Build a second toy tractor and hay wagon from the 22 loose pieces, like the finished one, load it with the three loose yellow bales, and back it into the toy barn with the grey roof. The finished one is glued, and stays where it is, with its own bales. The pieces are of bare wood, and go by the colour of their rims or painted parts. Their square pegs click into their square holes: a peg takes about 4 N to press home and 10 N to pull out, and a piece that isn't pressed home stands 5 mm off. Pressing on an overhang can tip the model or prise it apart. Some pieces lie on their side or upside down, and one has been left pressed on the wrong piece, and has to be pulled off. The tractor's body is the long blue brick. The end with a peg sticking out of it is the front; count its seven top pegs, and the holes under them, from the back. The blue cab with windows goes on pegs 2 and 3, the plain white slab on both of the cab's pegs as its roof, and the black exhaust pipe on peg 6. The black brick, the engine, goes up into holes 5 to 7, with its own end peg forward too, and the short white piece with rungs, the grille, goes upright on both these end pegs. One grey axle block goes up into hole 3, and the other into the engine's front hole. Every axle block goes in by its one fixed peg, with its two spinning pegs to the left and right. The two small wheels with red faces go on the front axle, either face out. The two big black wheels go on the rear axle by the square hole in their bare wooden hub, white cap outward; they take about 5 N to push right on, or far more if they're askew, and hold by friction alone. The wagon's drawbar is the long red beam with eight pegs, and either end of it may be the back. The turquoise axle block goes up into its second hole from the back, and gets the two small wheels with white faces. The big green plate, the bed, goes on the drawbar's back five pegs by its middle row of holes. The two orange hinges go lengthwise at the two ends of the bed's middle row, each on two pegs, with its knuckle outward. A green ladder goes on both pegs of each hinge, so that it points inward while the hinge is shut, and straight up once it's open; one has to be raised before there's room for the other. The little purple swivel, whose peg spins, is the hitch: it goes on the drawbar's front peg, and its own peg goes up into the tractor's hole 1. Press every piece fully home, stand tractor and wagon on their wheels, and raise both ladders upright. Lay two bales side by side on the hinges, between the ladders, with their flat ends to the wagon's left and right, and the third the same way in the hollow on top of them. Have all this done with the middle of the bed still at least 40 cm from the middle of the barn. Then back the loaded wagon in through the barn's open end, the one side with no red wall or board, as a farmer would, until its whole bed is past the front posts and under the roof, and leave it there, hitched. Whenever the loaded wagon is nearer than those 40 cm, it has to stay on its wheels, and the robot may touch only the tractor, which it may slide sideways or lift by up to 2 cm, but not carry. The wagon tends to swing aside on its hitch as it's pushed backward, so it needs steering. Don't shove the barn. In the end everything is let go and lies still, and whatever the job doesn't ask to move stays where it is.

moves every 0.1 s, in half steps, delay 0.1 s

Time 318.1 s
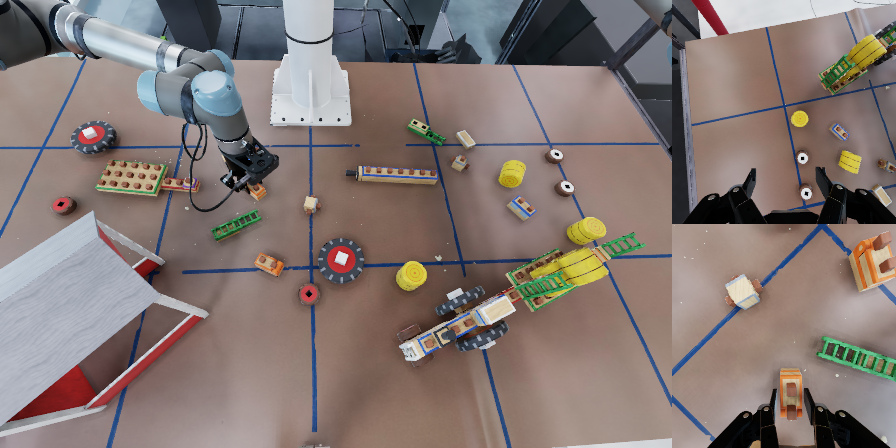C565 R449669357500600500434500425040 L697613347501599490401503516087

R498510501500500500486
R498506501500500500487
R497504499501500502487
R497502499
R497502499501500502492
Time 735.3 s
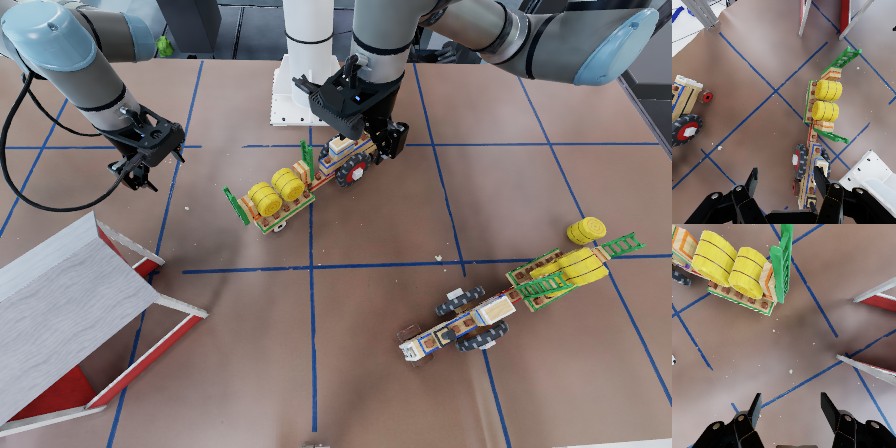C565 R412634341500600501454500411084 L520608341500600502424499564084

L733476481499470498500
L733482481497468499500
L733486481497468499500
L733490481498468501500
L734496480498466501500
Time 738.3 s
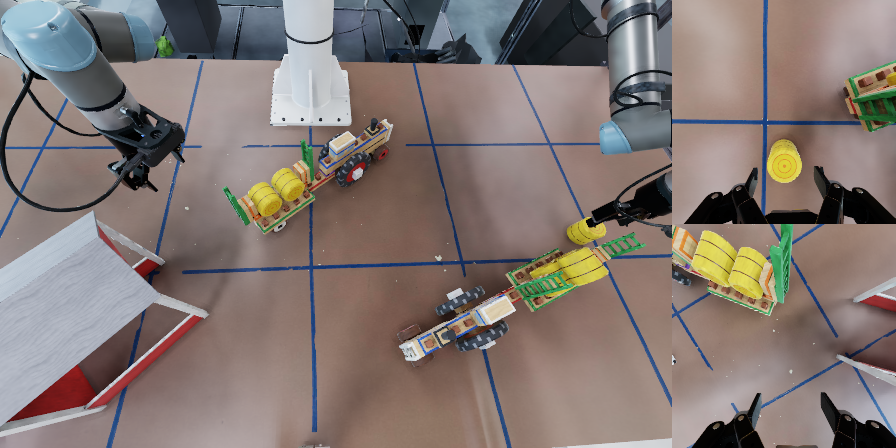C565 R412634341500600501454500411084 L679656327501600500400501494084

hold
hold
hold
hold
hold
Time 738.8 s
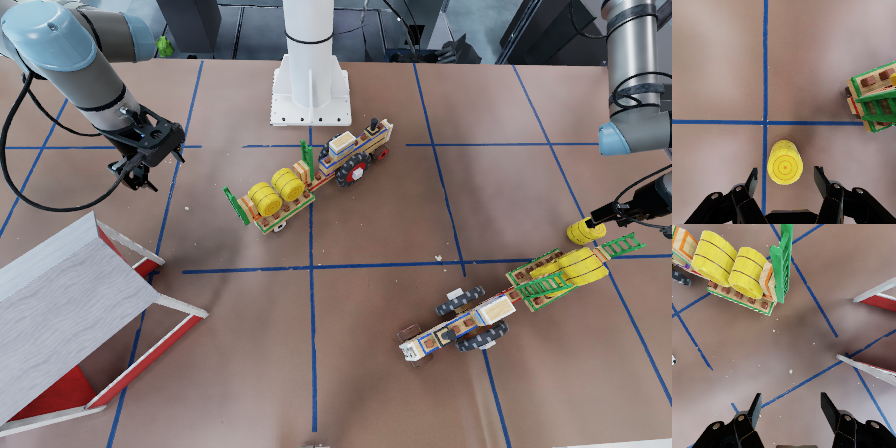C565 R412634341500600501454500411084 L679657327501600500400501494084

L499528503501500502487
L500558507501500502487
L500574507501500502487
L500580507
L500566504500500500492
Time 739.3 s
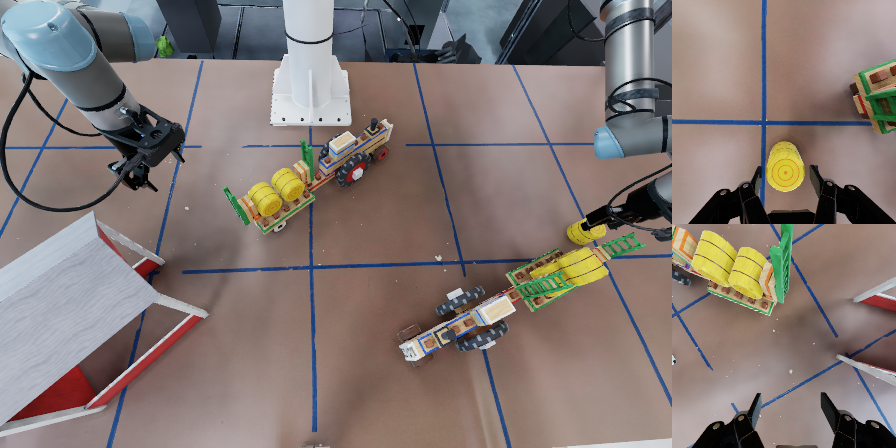C565 R412634341500600501454500411084 L679662327500600501400500494072

L499550503500500500495
L501532502500500500495
L500518500500500500495
L500510500500500500487
L500504500500500500488
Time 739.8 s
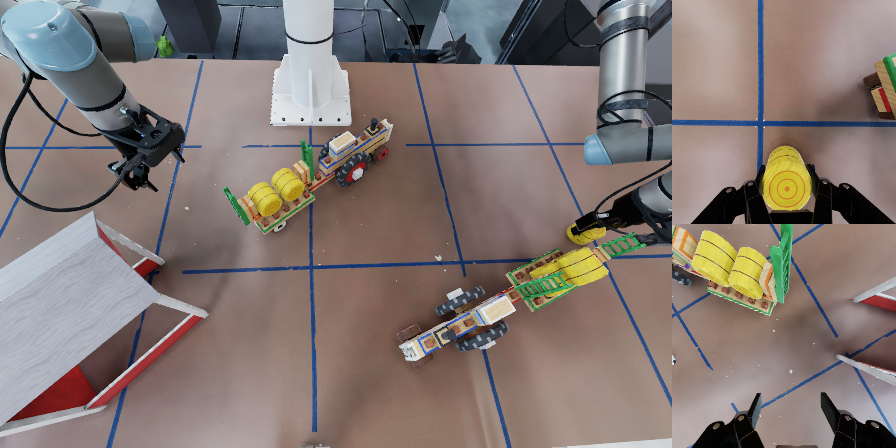C565 R412634341500600501454500411084 L679669328500600501400500494065

L500502500500500500488
L500500500500500500488
L500500500500500500492
L500500500500500500492
L500500500500500500492
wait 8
R528478503494486499500 L497462502
R558456505489470498500 L494426502498502501490
R602424511480434494500 L481370503493508504490
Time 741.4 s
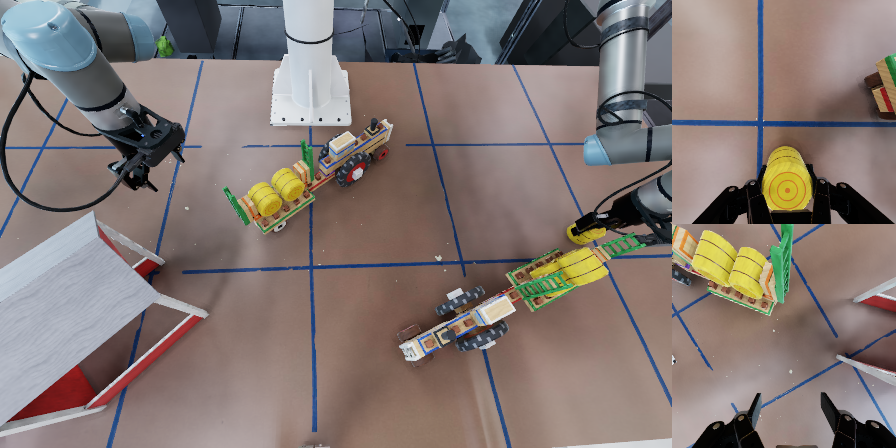C565 R412634341500600500454500411084 L679670328500600501400500494061

R637400514471404492500 L471326502491516508490
R656388517463378490500 L457296504486522511490
R664382518457362489500 L447280506483528514490
R662380520455352489500 L429274508479532516490
R661382521453346490500 L416274509478536517490
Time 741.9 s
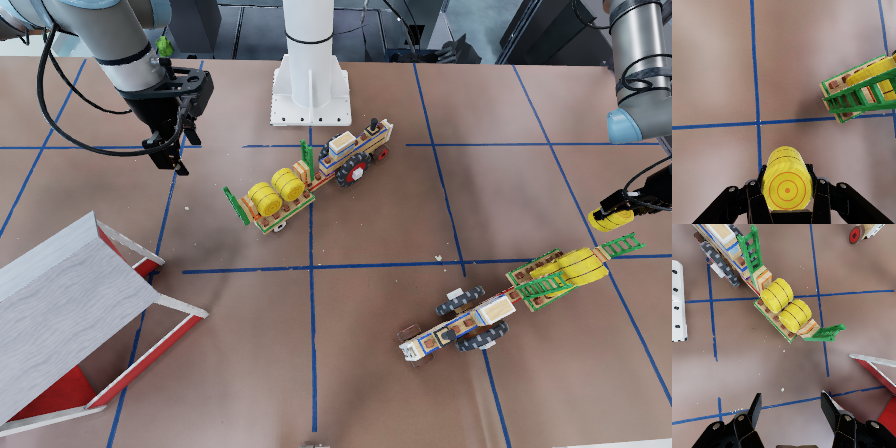C565 R432620342507599487503487401084 L674644328496600496400496503061

R659382522452344488500 L393282511474540519490
R659382522452344488500 L378290514472542520490
R663378521452344488500 L356306516471546521490
R669374522452344488500 L338318518469548522490
R667376524455358489500 L319338521469550522490
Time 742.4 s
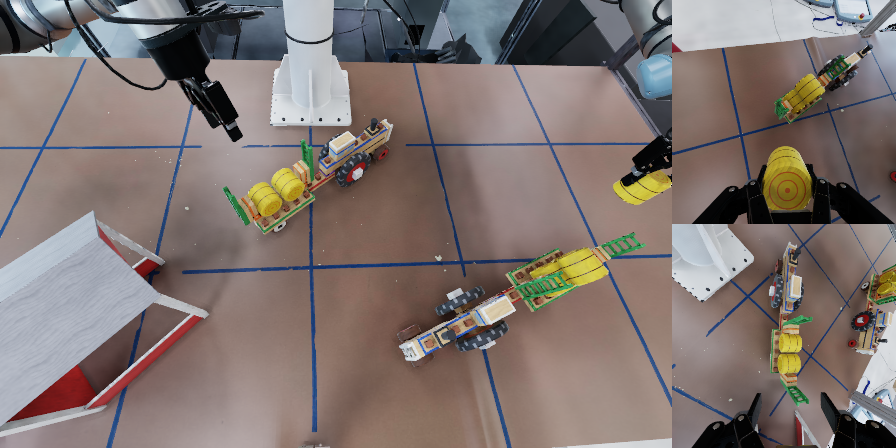C565 R456603345529593478570464439084 L658613329484598485404488524061

R666382522460372490500 L305352523468550525490
R645418514470406493500 L292372524467552526490
R626454507478432495500 L283388525467554526490
R589478502486460497500 L275406528467556526490
R558494501493478497500 L269418529465556527490
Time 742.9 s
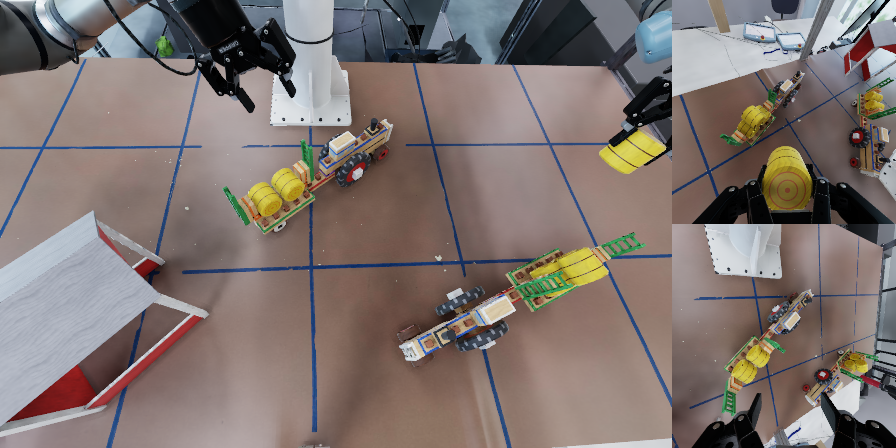C565 R479589348545588484589454496084 L629591331467591475416483551061

R533498503496488498500 L262432529465558527490
R517500501 L260442530465558527490
R508500502 L258452529465556527490
R506500501 L256460531465556527490
L256468531465556527490
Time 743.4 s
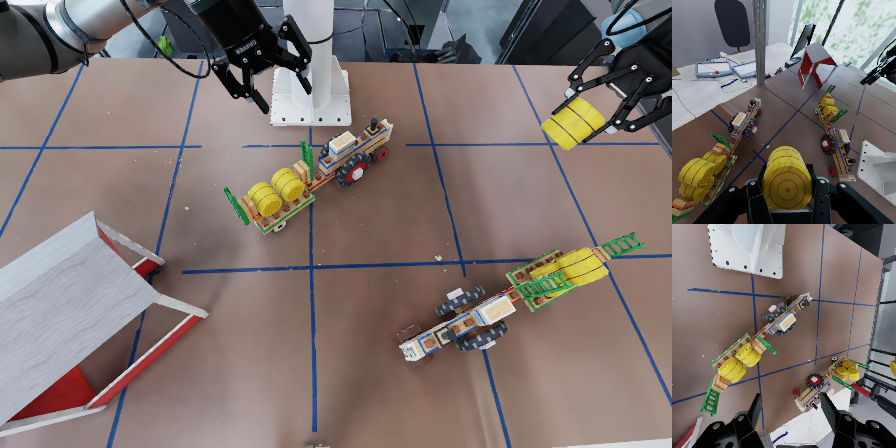C565 R484588348547587485588453504084 L597582334449582473434484574061

L254476532465556527490
L254486532465554527490
L256496531467552526490
L256506531468550525490
L258514529470548524490
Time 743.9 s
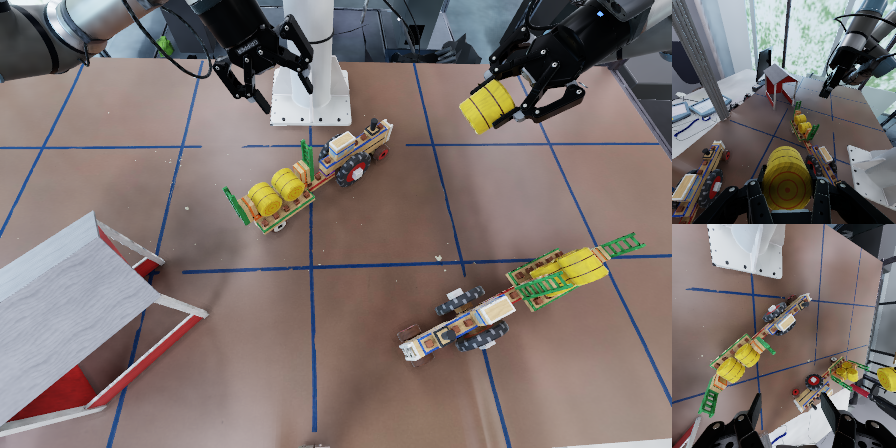C565 R484588348547587485588453504084 L557579339430567477463493593061

L258526529472546523490
L260536530472546523490
L265552530474542522490
L269564529475540521490
L287578527478534517490
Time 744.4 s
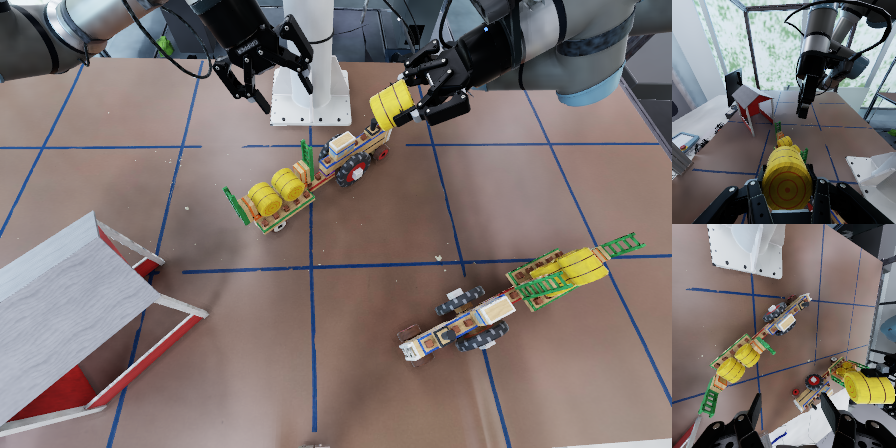C565 R484588348547587485588453504084 L524583342419557486484503599061

L305588525481530515490
L338588521484524512490
L366588517488520510490
L409564513492514505490
L442544509495508503490
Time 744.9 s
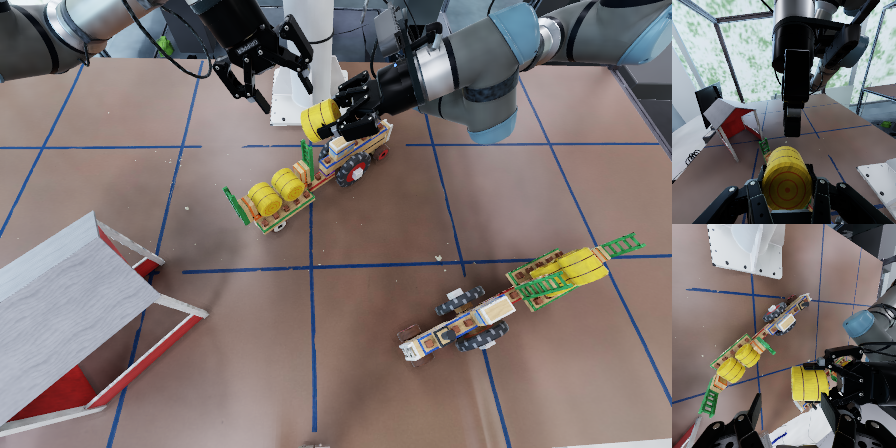C565 R484588348547587485588453504084 L493596346413548494501513599061

L468524506497504502490
L485512503
L494504502
hold
hold
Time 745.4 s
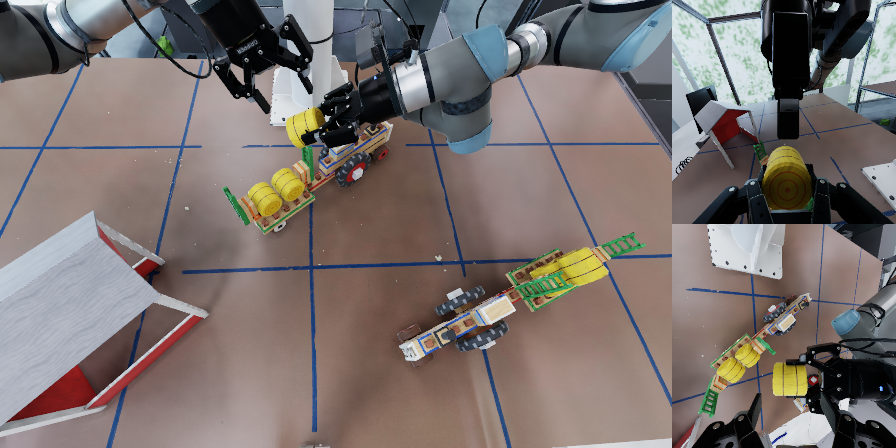C565 R484588348547587485588453504084 L488600347412547496503515599061

hold
hold
R512520497498502501487
R523542495498502501487
R532560491497502502487
R540572491
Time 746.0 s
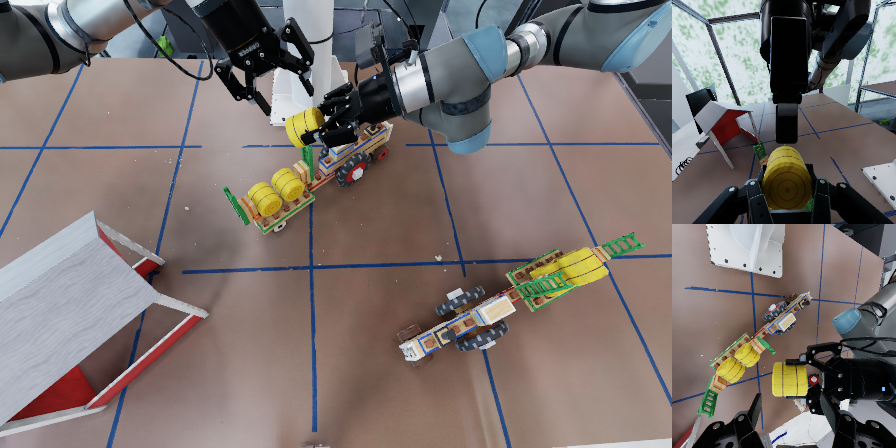C565 R485589348547587484588453504084 L488600347412547496503515599061

R537568491
R535560492
R527546494498500501495
R521536496500500500495
R515522497500500500495
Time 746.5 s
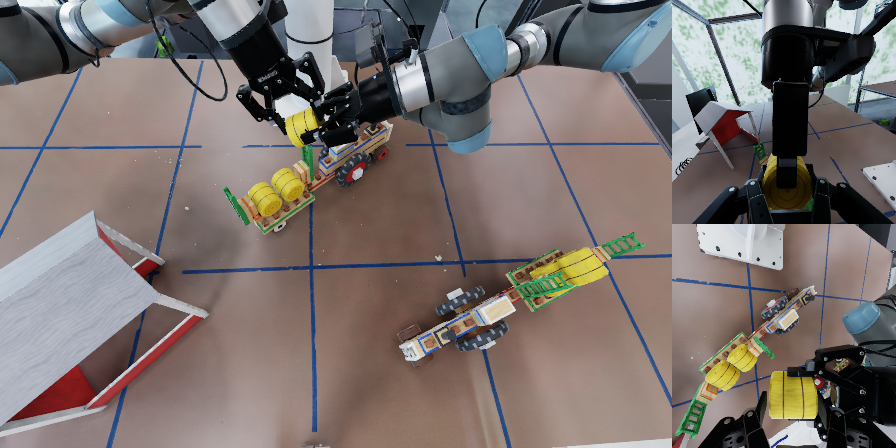C565 R490599346546587483589454504071 L488600347412547496503515599061

R512514500
R507508500500500500486
R506504501500500500487
R504502502500500500487
R504502502
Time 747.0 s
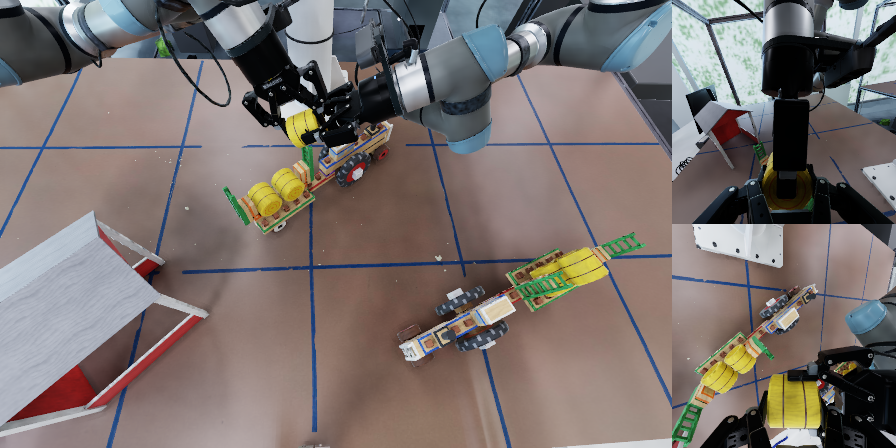C565 R491601346546587483589454504063 L488600347412547496503515599061

R501504502500500500492
R501504502500500500492
R501504502500500500492
R501504502
R499504503
R499504503
R499504503
R499504503
R499504503
R499504503
R499504503
R499504503
R499504503
R499504503
R499504503
R499504503 L498500501500502500514
R499504503 L498500501500502500513
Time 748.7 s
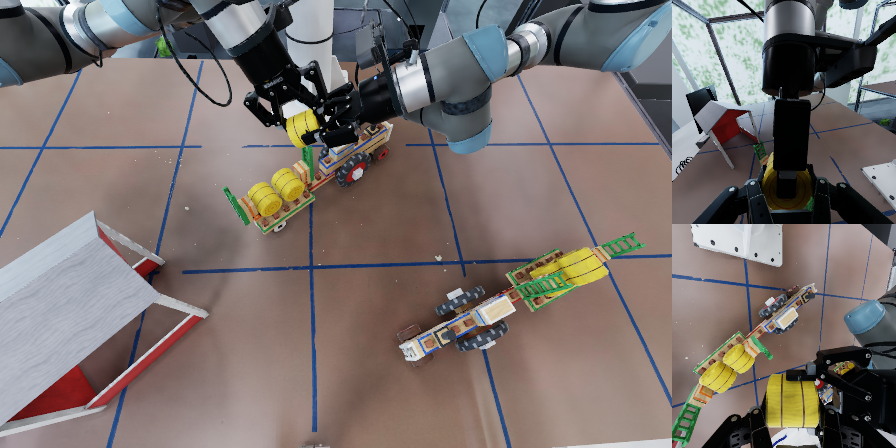C565 R492601346546587482588454505061 L488600347412547496503515599061

R499504503 L498500501500502500513
R499504503 L498500501500500500513
L500502500500500500507
L500502500
hold
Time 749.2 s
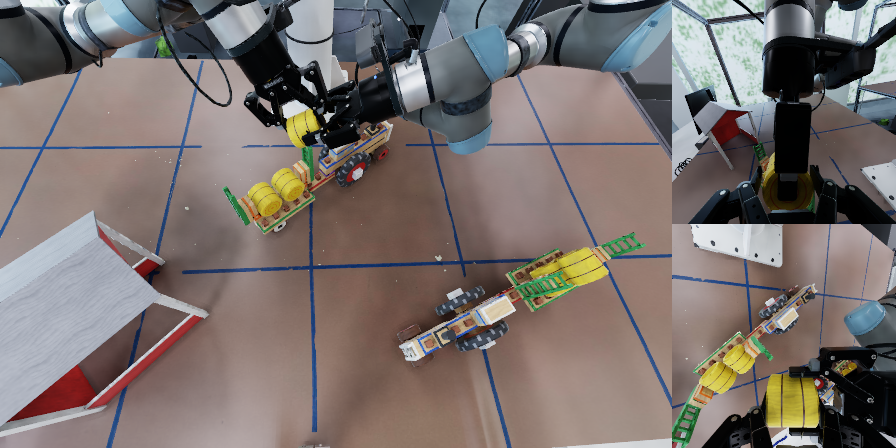C565 R491602346546587482589454504061 L488600347412547496504515599074

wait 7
L522488500
L544476502
L564464504
L579454501
L565462501
L546470501
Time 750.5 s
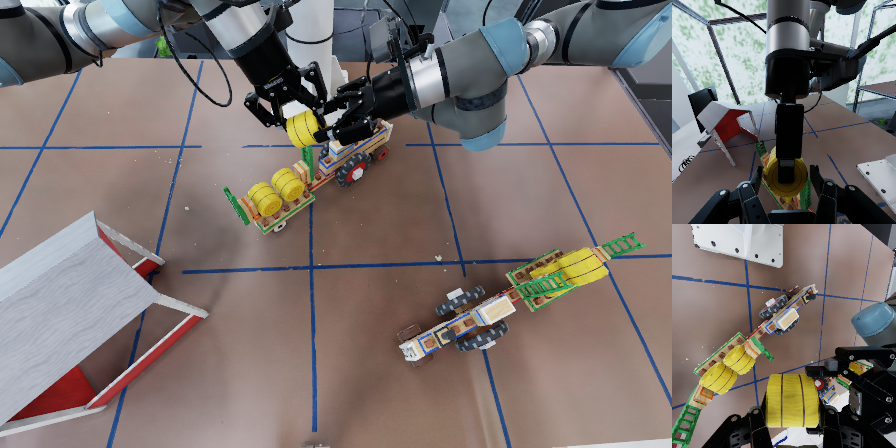C565 R491602346546587482589454504061 L494598347412547496504515599074

L528480499
L513488499
L508492497
L503494498
L502494499
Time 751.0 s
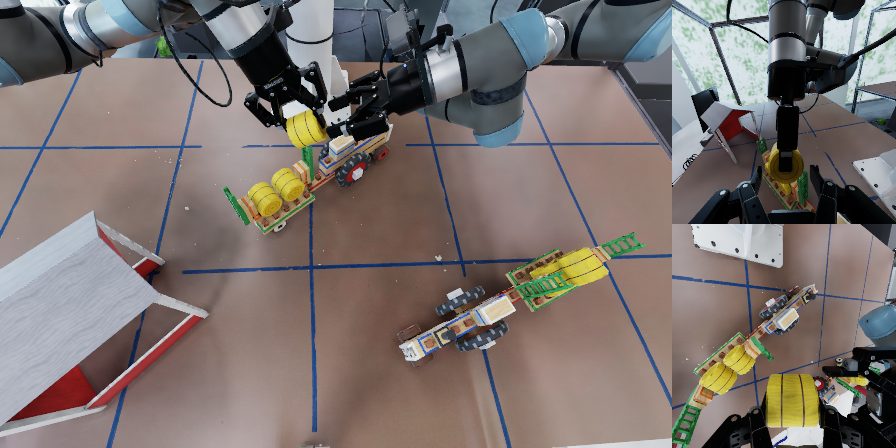C565 R491602346546587482589454504061 L499595348412547496504515599074

L502496499
hold
hold
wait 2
R480516491510520508490 L532506501503496493500
R459534484519540519490 L566512503504494488500
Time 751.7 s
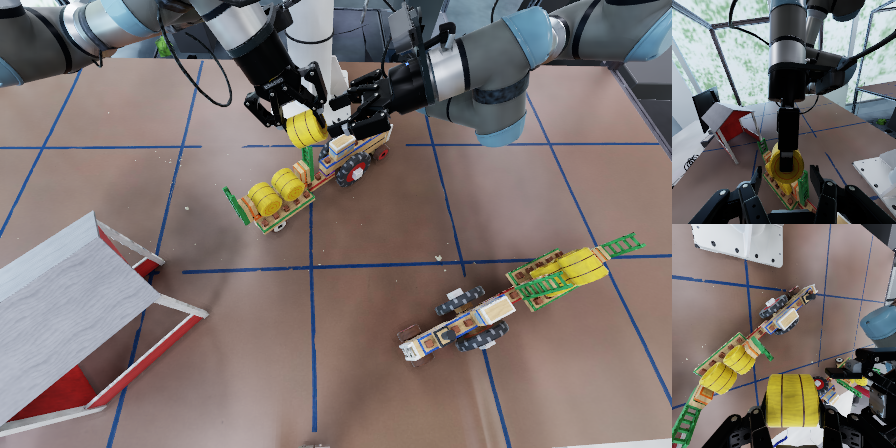C565 R491602346546587482589454504061 L499594347412547496504515599074

R440550477530564528490 L612544504513482468500
R428558473538584537490 L648572505519470452500
R422564471544596543490 L670596505526460433500
R421566472546604546490 L682610507532452420500
R422574474546604546490 L688616508537446412500
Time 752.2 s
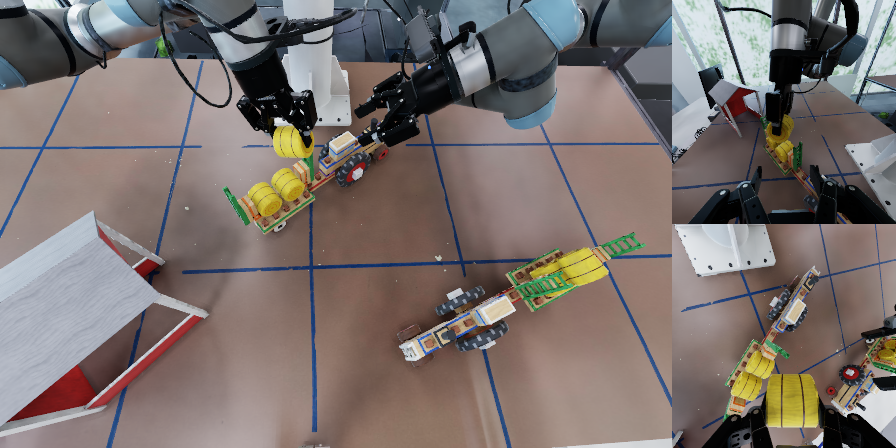C565 R483609343527595485590469468061 L515602348423563491495508600074

R420580475546604546490 L689616510538444407500
R434584478535580537490 L693616512538442404500
R446584482525556524490 L694616513540442403500
R464564488514532515490 L688612515537448410500
R479544492507518507490 L682608517534452419500
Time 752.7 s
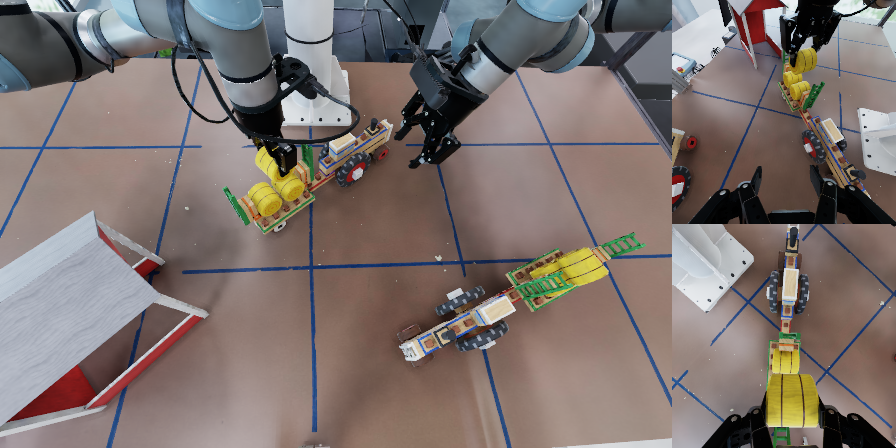C565 R472621339502600499569497427061 L543619348464593489466498594074

R488526496505508504490 L657592516527462435500
R493514497 L636580512520470449500
R496508498 L595556511514480467500
R497504499 L562538508509488480500
L535524506505494490500
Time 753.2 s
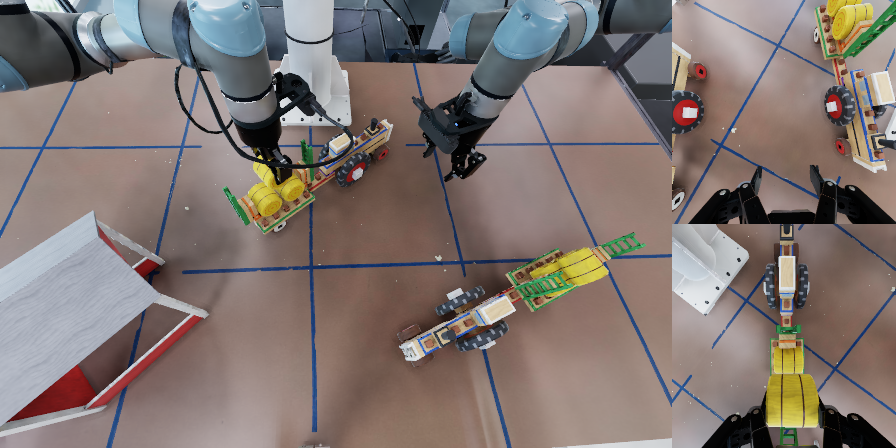C565 R470625339500600501565501424061 L565632349496600498448499586074

L517514504503498493500
L508508502
L506506501
L501504502
hold
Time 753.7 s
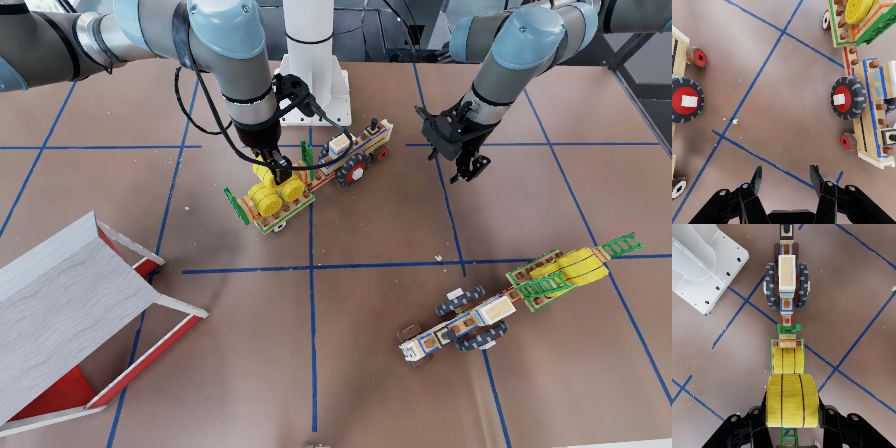C565 R470626339500600502565501424061 L569634350500600500447500585074

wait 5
R499518498500498500490
R496538498500494500490
R496550498
R497556499
R497544499
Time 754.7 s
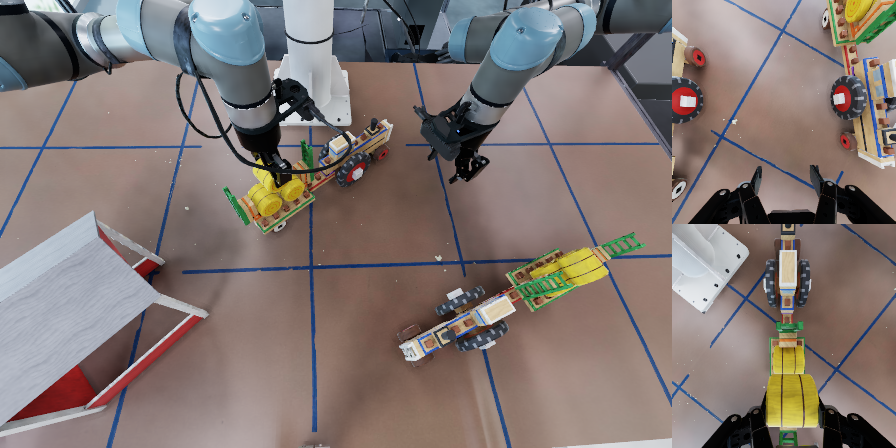C565 R470628338500600501566501425061 L568635350500600500447500585074

R500532500
R500520500500500500523
R501512502500500500523
R501508502500500500523
R501506502500500500523
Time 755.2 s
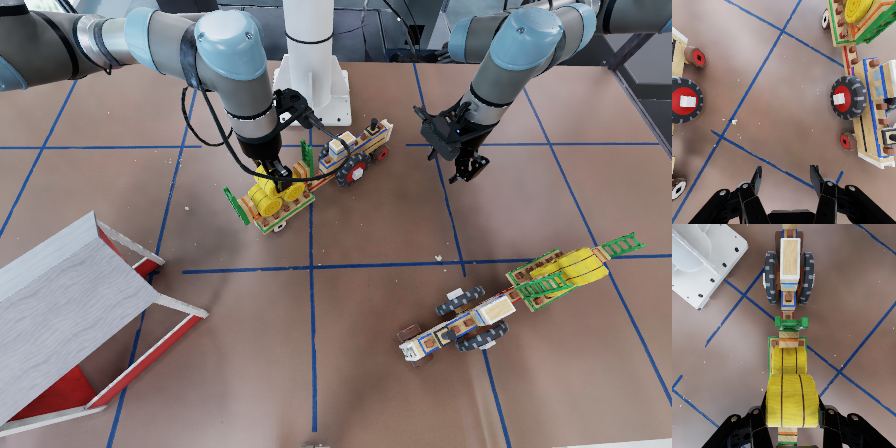C565 R470633338500600501566501425066 L568635350500600500447500585074

R501504502501500502513
hold
hold
hold
hold
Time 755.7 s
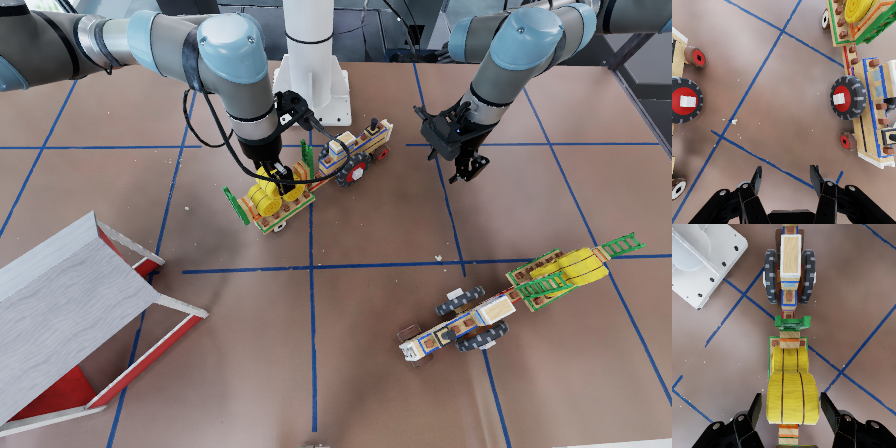C565 R469634338499600502566502425084 L568635350500600500447500585074

hold
hold
hold
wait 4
R499468498 L479500523499498503481
R499436498 L460498545496496505481
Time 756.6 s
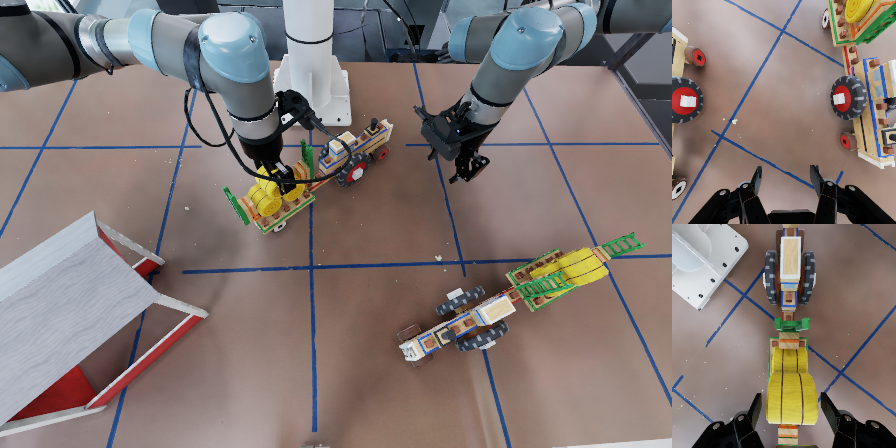C565 R470633338499600502566502425084 L568635350500600500447500585074

R489388498499508498500 L427498582493492512481
R480352499499516498500 L400496611491488515490
R432362501499538498500 L382496635487486520495
R383384503500558500500 L369494648485482524500
R341422507498580501500 L364492654483482525500
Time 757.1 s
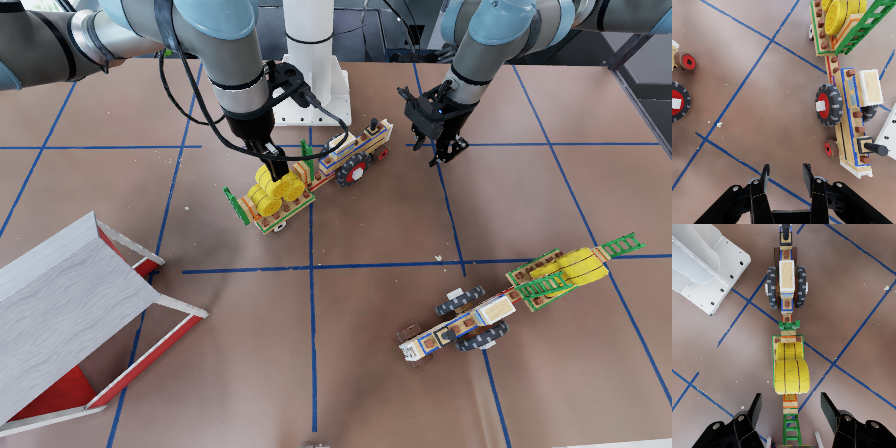C565 R467618338500600501561501421084 L558634362495600496443500582055

R308456509498598501500 L361490658484480527500
R295490510498610501500 L367492649486482523500
R288514510498618501500 L375496639488484522500
R298548511498618501500 L400516604491490515500
R307576510498618501500 L422538574495494510500
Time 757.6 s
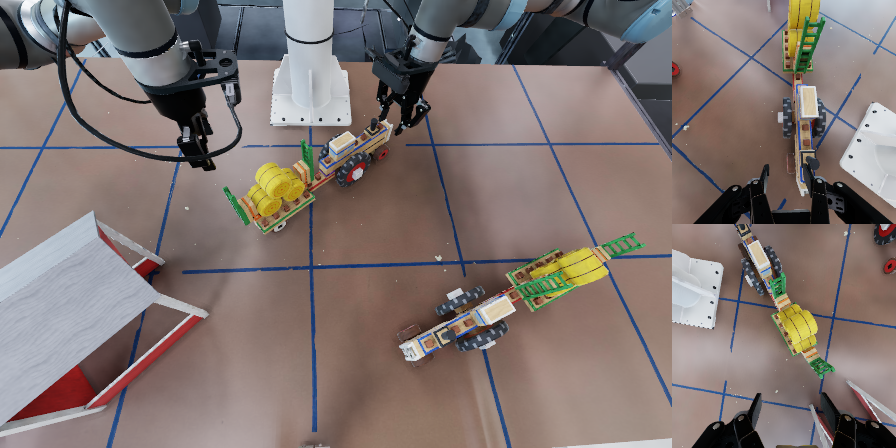C565 R440612339500600501516501401084 L538634384484598487436500577056

R337600509500604500500 L448536545497496507500
R362614507500592500500 L468530525
R397614506500570500500 L483520514
R422610505500556500500 L491512508
R450584504500536500500 L495506503
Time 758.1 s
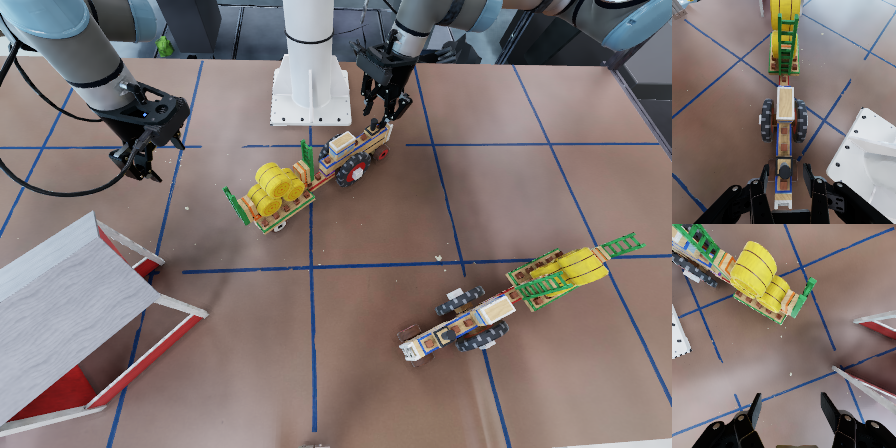C565 R417626340500600500465500406084 L530638391480597485434499575056

R469556503500522500500 L497504502
R482534502500512500500 L497502502
R491518501
R494510502
R496506500
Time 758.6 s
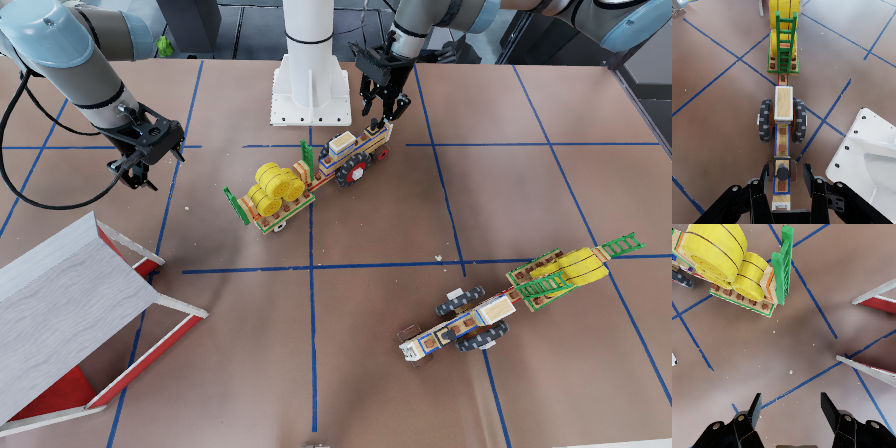C565 R412634341501600500454500411084 L530638392480597485434498575056

R496504500
hold
hold
hold
hold
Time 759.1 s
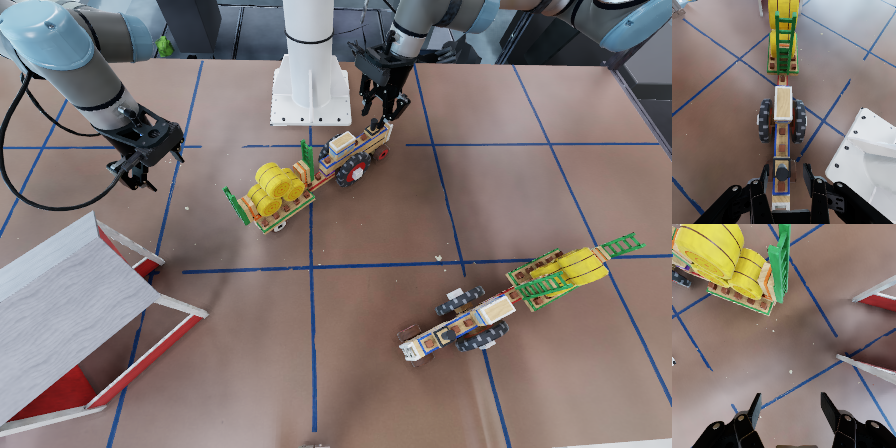C565 R412635341501600500453500412084 L530638392480597485434498575056

hold
L499530491498502501487
L496562483497506502487
L493578481497506502487
L491586479
L494570483497502499491
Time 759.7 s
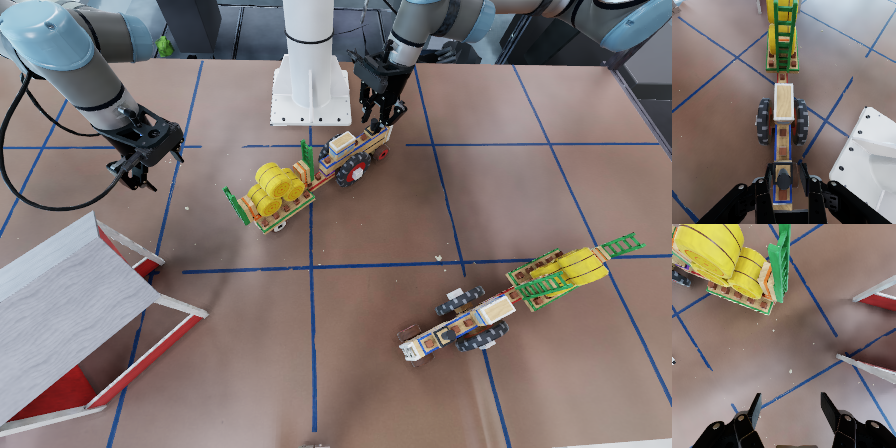C565 R412635341500600500453500412084 L529644391479597484435499576044

L494552487497502499494
L495532492499500498494
L497518495500500500494
L497510499500500500487
L497506499500500500488
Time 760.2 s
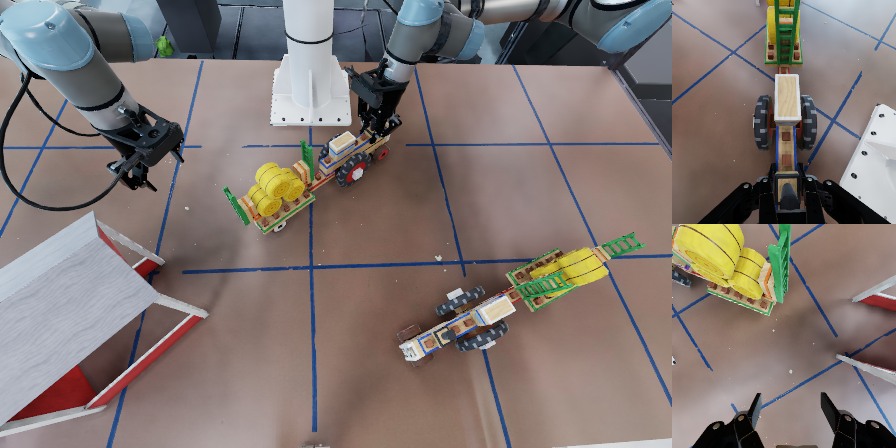C565 R412635341500600500453500411084 L528651389480597484436499577036

L500504500500500500488
L500502500500500500488
L500502500500500500492
L500502500500500500492
L500502500500500500492
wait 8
L487500487
L470498472
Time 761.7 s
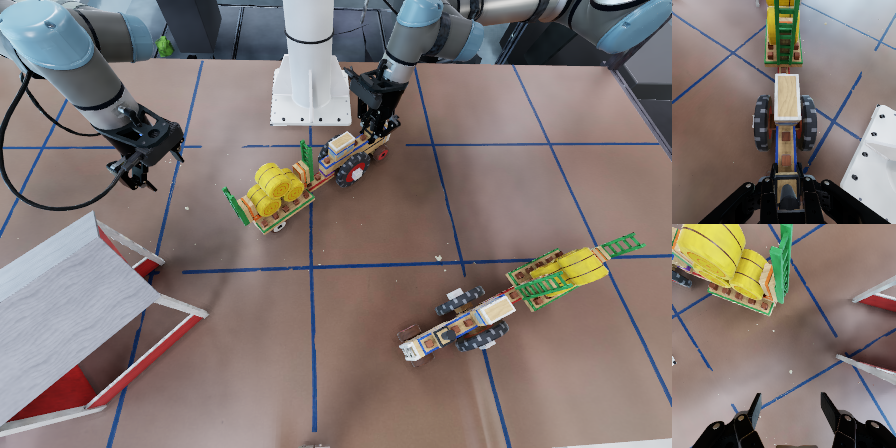C565 R412634341501600500453500411084 L528651388479596483436499577032

L453500456
L438500445
L427500438501498497490
L421500436
L417500437501496497490
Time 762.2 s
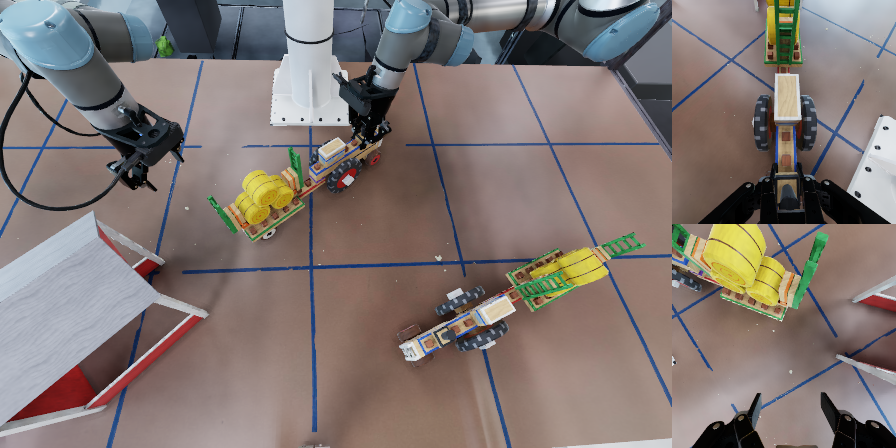C565 R412634341501600500453500411084 L521651382479596484436499577032

L413500439499494498490
L411500443500494500490
L409500444500494500490
L408500445500492500490
L408500445500492500490
